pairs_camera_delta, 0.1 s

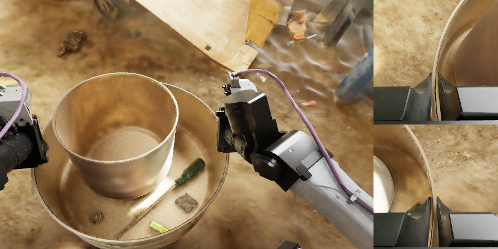R 85 24 610, -21 -28 94, 98 -4 20, 8. L -326 48 543, -13 -28 95, 99 -8 11, 8. Camera 829, 7 -57 -82

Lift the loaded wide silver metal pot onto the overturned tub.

R: position x=-1 y=+0 z=-11 rotation rx=+2.4 ry=-1.5 rz=+2.5 grip=-8 | L: position x=-2 y=-6 z=-11 rotation rx=+3.8 ry=-0.2 rz=+1.7 grip=-8
